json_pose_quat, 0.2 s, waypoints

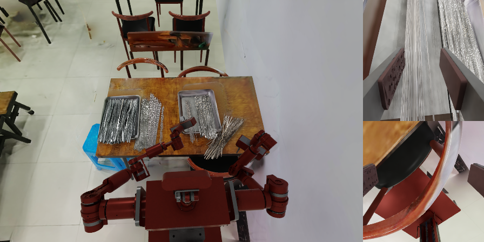R 309 -407 67, -3 0 -100, -68 -73 2, 94. L 597 -71 71, 68 -36 -64, 5 -85 53, 35. Camera -113 23 1287, 50 -3 -87, -6 -100 0
{"right": {"position": [0.309, -0.407, 0.067], "rotation": [0.004, 0.930, -0.368, -0.013], "gripper": 0.094}, "left": {"position": [0.597, -0.071, 0.071], "rotation": [0.248, 0.896, 0.124, 0.347], "gripper": 0.035}}

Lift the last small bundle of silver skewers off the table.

{"right": {"position": [0.308, -0.407, 0.067], "rotation": [0.004, 0.930, -0.368, -0.014]}, "left": {"position": [0.582, -0.006, 0.120], "rotation": [0.172, 0.915, 0.072, 0.359], "gripper": 0.033}}
